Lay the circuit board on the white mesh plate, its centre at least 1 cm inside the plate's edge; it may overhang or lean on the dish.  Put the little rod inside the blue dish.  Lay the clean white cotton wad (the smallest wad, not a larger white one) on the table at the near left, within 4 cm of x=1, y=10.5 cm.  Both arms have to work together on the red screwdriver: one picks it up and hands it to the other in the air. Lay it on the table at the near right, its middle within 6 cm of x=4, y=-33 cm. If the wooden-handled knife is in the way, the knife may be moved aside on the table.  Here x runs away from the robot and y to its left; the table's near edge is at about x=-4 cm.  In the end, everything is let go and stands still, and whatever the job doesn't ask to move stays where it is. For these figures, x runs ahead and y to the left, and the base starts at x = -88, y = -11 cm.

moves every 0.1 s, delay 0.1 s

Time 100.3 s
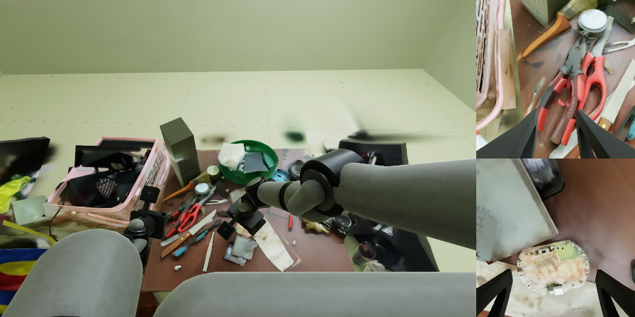C546 R506689350501600499429501570075e535569304 L439667349515569570598500478034e439602235

R502503499
R501503500
R501502501
hold
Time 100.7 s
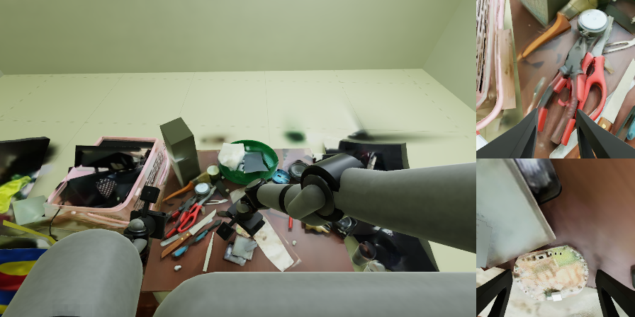C546 R505691349501600499429501571075e536571304 L439667349515569570598500478034e439602235

hold
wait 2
R501500500500500500495
R501500500500500500495
R500499500500500500492
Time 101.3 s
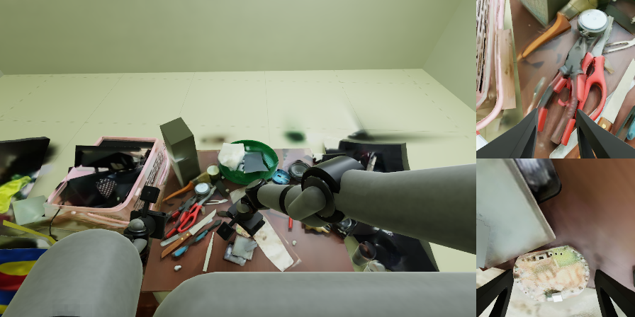C546 R506691350501600499429501571072e536571303 L439667349515569570598500478034e439602235

R500499499500500500492
R500500499500500500492
R499499500500500500492
R499499500500500500495
